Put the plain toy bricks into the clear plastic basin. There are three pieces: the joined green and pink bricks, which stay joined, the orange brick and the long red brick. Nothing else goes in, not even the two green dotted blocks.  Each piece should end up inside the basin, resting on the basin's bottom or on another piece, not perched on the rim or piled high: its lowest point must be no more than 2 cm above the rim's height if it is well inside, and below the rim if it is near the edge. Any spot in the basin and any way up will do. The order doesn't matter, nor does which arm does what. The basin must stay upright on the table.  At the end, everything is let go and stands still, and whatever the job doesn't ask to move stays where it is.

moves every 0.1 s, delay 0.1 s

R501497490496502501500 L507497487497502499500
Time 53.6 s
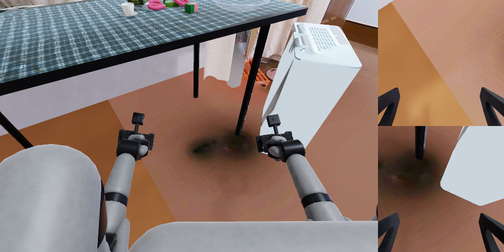C545 R584659379516565574598478499089e570606262 L440655382485563576597522501089e451606262

R499496479491504502500 L514496472493505499500
R500496478491504502500 L515496471494506499500
R500500476490504502500 L514502467492505498500
R500500472489505503500e491506492 L515500464491505498500
R499498477491504503500e489506493 L516497470493505498500
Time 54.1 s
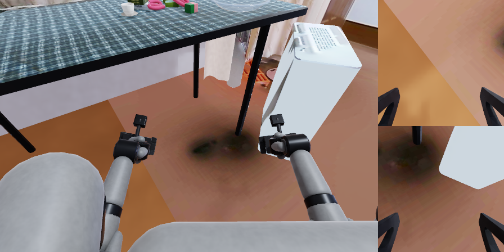C545 R585655370519575563598479495089e570607260 L446651371491569571598520492089e448607255

R497499477491504504500 L515498470493505498500
R496500474490505505500 L517498466492506498500
R498499477491504504500 L516498470493505498500
R496498478491504505500 L515499469493505498500
R497497475490506506500 L517497466492505498500
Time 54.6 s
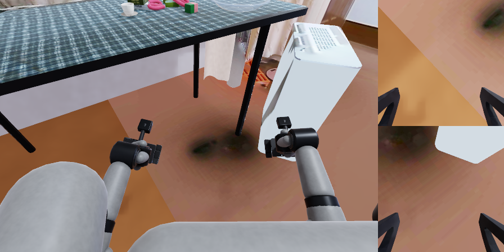C545 R587653359520585549598483490089e568608258 L454648358500577564597516482089e444607247

R497497478492505505500 L515497469493505499500
R496498478492505506500 L516497470493505498500
R497498474490506507500 L517496466492505498500
R498497478492505506500 L516496470493504498500
R498496479492504505500 L516497469492504498500
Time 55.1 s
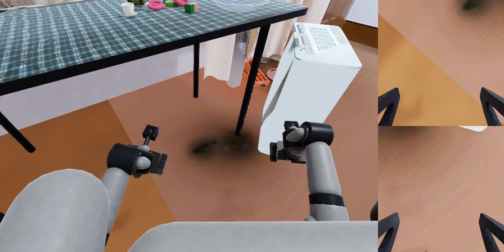C545 R587651348516593534598490481089e566608258 L461645344507583555596510473089e441606241

R500495475493505506500 L517494465491505498500
R499494481493504504500 L511492477494504498500e492465489
R498495484492504504500 L508493482496503499500e493465492
R498490482495504506500 L506488477494502501500
R498487488496504504500 L506489481495501500500
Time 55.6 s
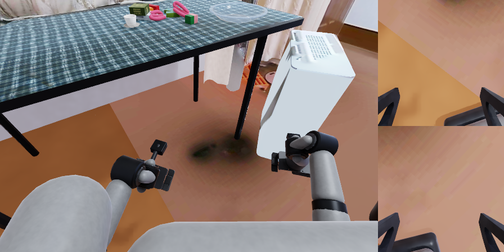C545 R588661339511597523597495475089e566610257 L468654333513588545594504465089e439606236

R498488483496504505500 L508486479495502499500
R496490487494503504500 L505490485497501500500
R497492490495502503500 L503494488
R499482492499502502500 L501481490498500501500e496475498
R499481495499502502500 L500483492e496474499
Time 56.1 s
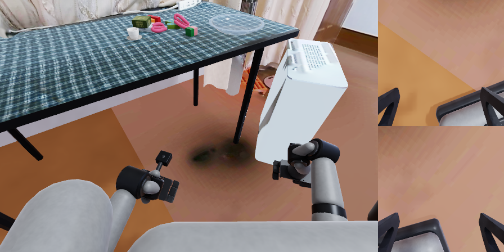C545 R589667334508598517595498469089e564609256 L472661326515590540593501464089e439605233

R501477491500503503500 L502475492498501500500
R497483492497502503500 L500481493
R501472493500502501500 L499471496
R497478495498501502500 L499478496
R500470496501502501500 L499469497
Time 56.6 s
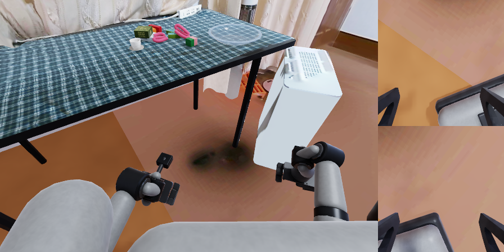C545 R591668331507599515594499465089e564610255 L472661325516591539593500463089e438605233

R498478495498502502500 L499477497
R502470496501502501500 L499469498499499501500
R499478495498501502500 L499478497
R502470496501502501500 L499469498
R498478495498501502500 L500477498
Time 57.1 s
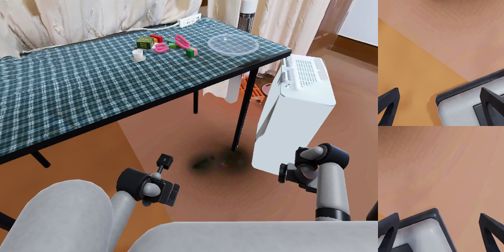C545 R593669330507599515592499462089e563611254 L472662324515591538593500463089e439605233

R502470496501502500500 L499468499500498500500
R499478495498502501500 L499476499
R502470496501502501500 L499467499
R500478495498501501500 L498477498
R503470495501502500500 L498468499
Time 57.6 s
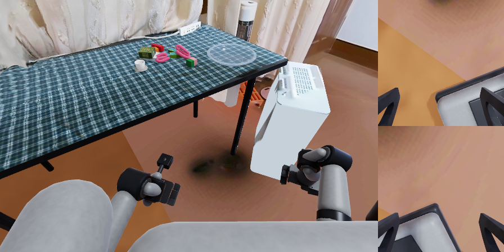C545 R595669328508599515591499458089e563611254 L473662324515591538593500464089e439606233

R499478494498502502500 L498477498
R503470494501502501500 L498468499
R499478495498501502500 L498476499
R503470495501502500500 L498468499500501501500
R499478495499502502500 L498477499
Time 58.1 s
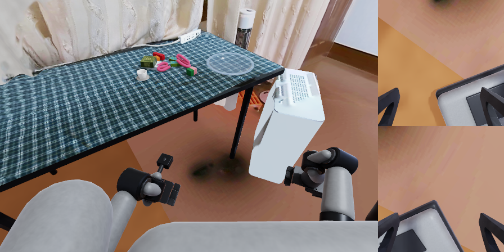C545 R598669326508599514589499455089e563611253 L473662324515591538593500464089e439605233

R504470494502503501500 L498468499500502500500
R499479494498502502500 L498477498
R503470493501502501500 L499467500499503500500
R499478494498502502500 L498476499
R503469494501503500500 L498468500500503501500
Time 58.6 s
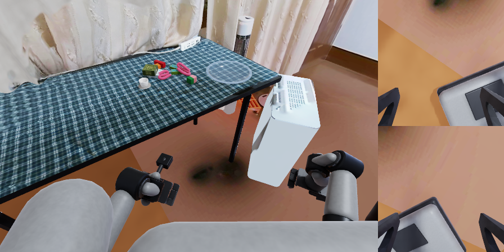C545 R601669324509599515587499451089e563611252 L472662325516591538592500461089e437604234

R499478494498502502500 L500478497
R505469492501502500500 L499469498499503500500
R501478493498502502500 L501477498
R506470492501503500500 L498467500500503501500
R500478495499501502500 L499477498
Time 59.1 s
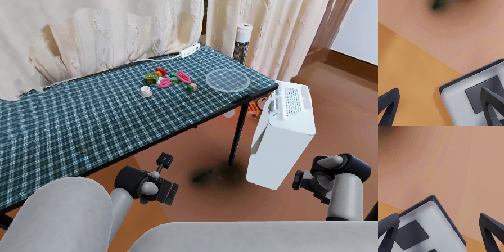C545 R604670321510599514585499447089e562612251 L472662325517591537591500458089e435603235

R504469494502502501500 L499468499500503500500
R500479494498502502500 L500477498e491466504
R505470492500503500500 L498468499499503500500e488462506
R501478494498502501500 L497477499
R505469493501502500500 L497467500500503502500
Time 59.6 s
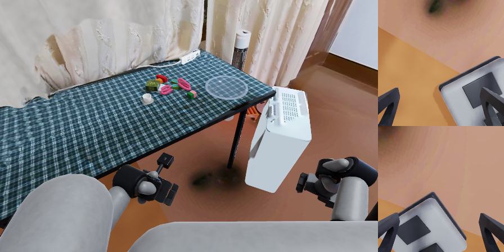C545 R607669318510599514583499444089e562612251 L472662325520591536589499454089e431600237

R500479493498502502500 L499477498
R504470492501503501500 L499468500500503500500
R501477494498502502500 L500478498
R504469494500503501500 L494472503500502501500
R505465491501503500500 L492466505500503500500
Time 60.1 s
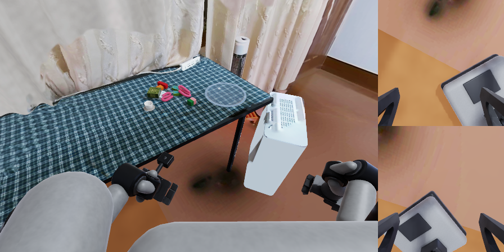C545 R610670315510599512580499440089e562613249 L472662326521591536587500450089e428599240

R510462492505504497500 L484467515500503500500e483461515
R507470492506504496500 L478474523e482468520
R501486494504502498500 L480486518
R500492494504502497500 L482493517
R504491495507502495500 L480497520500501499500
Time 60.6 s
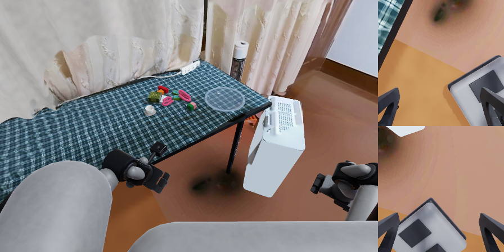C545 R615662313519596520576499436089e559613246 L465658335522591536585500448089e423592247

R505490495508502495500 L477497521
R504491494507502496500e483501490 L477493525
R505489496508503495500e480501492 L475494526501499500500
R504490497507503495500 L476494524
R504491495507503495500 L478495523501500500500
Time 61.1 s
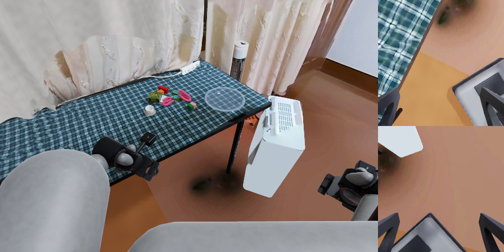C545 R619655312531590532573499432089e554614240 L455656346523590536585499448089e420587254

R505491495507503495500 L477495523
R505491495506502495500 L479495522
R501496497504501498500e488499496 L490497512501500500500
R498500498e492499498 L497500503e500499501
R499498499502501499500 L496500505
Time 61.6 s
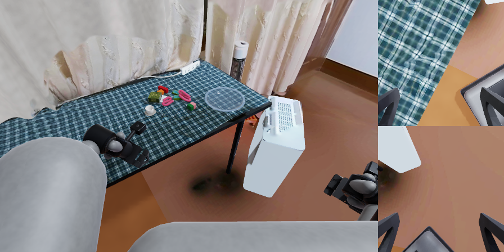C545 R622652310538585537571499429089e550614237 L446653356523590538585501448089e419583260

R499498500e499499494 L496500504e501498503
R500497498502500498500 L493500506
R499499498e500499493 L497499505e501498503
R501498497502500499500 L495500505
R501497498502501498500 L497500505
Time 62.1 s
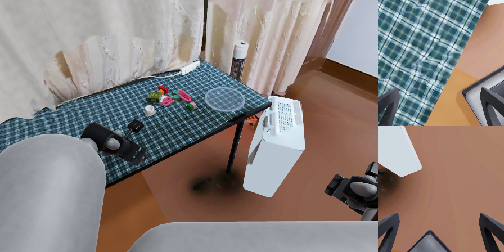C545 R623650310541582540571500429089e550614235 L444653358523590538586500448089e419582261

R500498498e499498494 L497500504e501499502
R499499499501501499500 L498499504
R500499499 L498501504
R500499498502500499500 L496501505
Re500498493 L499500502e501499501
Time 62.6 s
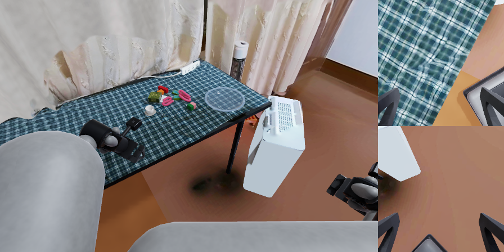C545 R624649310544580541569499428089e549614234 L441653360522590538586500448089e420582263

R499499498 L499500502501501499500
R500498498501500499500 L498501503
R500498498 L496501502
L497501500
R498501499
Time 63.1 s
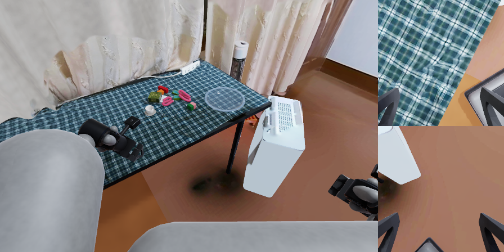C545 R625648309545578543569500428089e549614232 L440652362523589539585501448089e420581264

R498501500
R498501500
R498501500
hold
hold
hold
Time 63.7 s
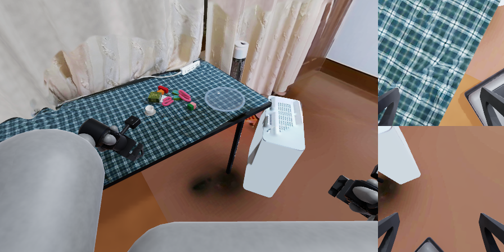C545 R624648309545578543569500428089e549614232 L440652362524589539585500447089e420581265

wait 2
B505500499
B510499499
B514498500
B518498500
B519497500
B519497500
B519497500
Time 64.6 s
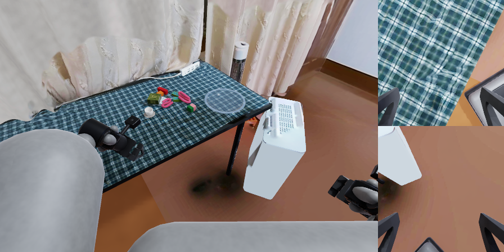C545 R624648309545579543569500428089e549614231 L440652362524589539585500447089e420581264

B519497500
B519497500
B519497500
B519497500
B519497499
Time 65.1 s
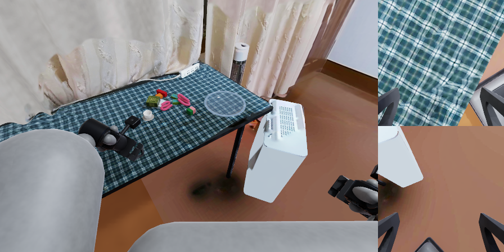C545 R624648309545579543569500428089e549614232 L440652362524589539585500447089e420581264

B519497500
B519497500
B519497500
B519497500
B519497500
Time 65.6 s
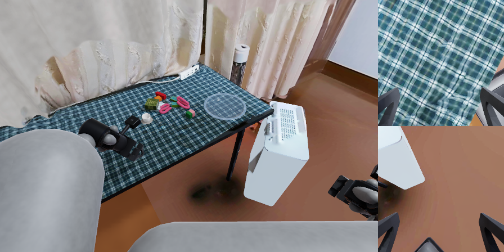C545 R624648309545579543569500428089e549614232 L440652362524589539585500447089e420581264

B519497500
B519497500
B519497500
B519497500
B519497500
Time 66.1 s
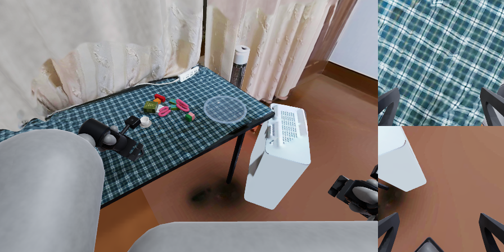C545 R624648309545579543569500428089e549614232 L440652362524589539585500447089e420581264

B519497500
B519497500
B519497500
B519497500
B519497500
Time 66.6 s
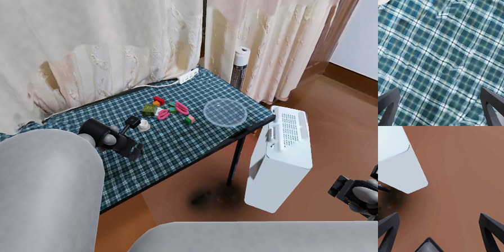C545 R624648309545579543569500428089e549614232 L440652362524589539585500447089e420581264

B519497500
B519497500
B519497500
B519497500
B519497500
